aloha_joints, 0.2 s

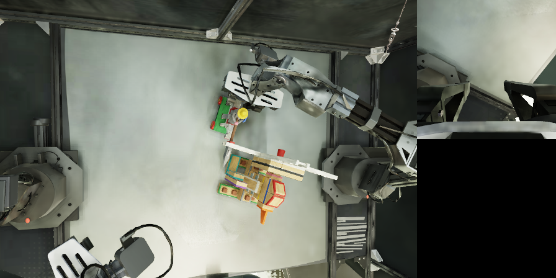R joints -32 31 -14 9 77 74, 219 -37 82, -17 5 -98, 29 96 0, 38. L joints -32 -30 35 -1 85 -60, -110 303 198, -5 -2 -100, -85 -52 5, 50. Camera 144 198 711, -3 -24 -97, 1 -97 24
[-0.561, -0.528, 0.609, -0.011, 1.479, -1.055, 0.92, -0.558, 0.534, -0.251, 0.150, 1.346, 1.297, 0.70]

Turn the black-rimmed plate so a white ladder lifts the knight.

[-0.561, -0.528, 0.609, -0.011, 1.479, -1.055, 0.92, -0.561, 0.529, -0.257, 0.151, 1.351, 1.298, 0.72]
